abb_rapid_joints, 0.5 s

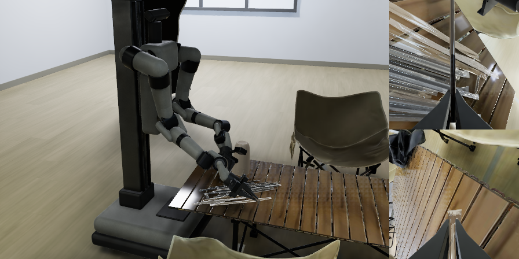R joints 15 -19 30 -97 37 32 -2, 574 -266 73, 88 -6 -47, -45 -43 -78, 6. L joints 19 10 -26 -109 10 51 -26, 405 -104 67, 25 -79 -57, -55 -60 59, 4. Torso joints 400. Base. Camera 868 -1673 875, -34 88 -34, 93 36 0
T_ROB_R: MoveAbsJ [14.6,-19.4,29.6,-96.7,36.5,32.3,-1.8], vmax, fine, tool0;
T_ROB_R: g_MoveTo 6.5;
T_ROB_L: MoveAbsJ [19.2,9.6,-25.7,-108.8,10.4,51.1,-26.1], vmax, fine, tool0;
T_ROB_L: g_MoveTo 4.3;
Set_torso [400.0];
Set_base [0.0,0.0,0.0];

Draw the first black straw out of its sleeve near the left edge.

T_ROB_R: MoveAbsJ [15.3,-19.7,29.3,-96.0,36.5,33.4,-1.8], vmax, fine, tool0;
T_ROB_R: g_MoveTo 3.1;
T_ROB_L: MoveAbsJ [21.0,13.1,-25.1,-113.6,11.5,51.2,-26.2], vmax, fine, tool0;
T_ROB_L: g_MoveTo 1.8;
